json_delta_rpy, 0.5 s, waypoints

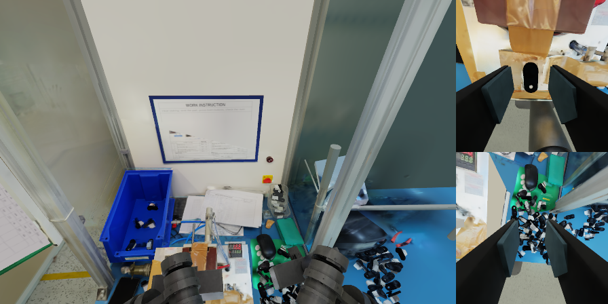R 358 -181 274, 36 -5 -93, 22 -97 14, 29. L 313 90 240, 20 1 -98, 9 -100 1, 39. Base. Camera 68 -1 884, 81 0 -58, 0 -100 0

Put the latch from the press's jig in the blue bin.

{"right": {"position": {"x": 0.0, "y": 0.2, "z": 0.3}}, "left": {"position": {"x": 2.5, "y": -0.5, "z": -23.0}, "rotation": {"roll": 0.0, "pitch": 0.1, "yaw": -0.1}, "grip": 0.47}, "base": {"forward": -0.1, "left": 0.0, "turn_left": 0.0}}
